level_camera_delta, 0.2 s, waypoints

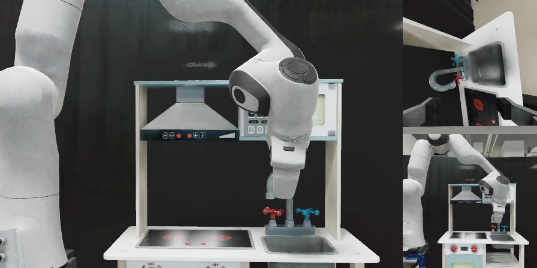R 178 113 996, 2 75 66, -15 65 -74, 78. Camera 282, 0 2 100, 100 0 0

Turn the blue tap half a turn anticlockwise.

R520515519511502500500
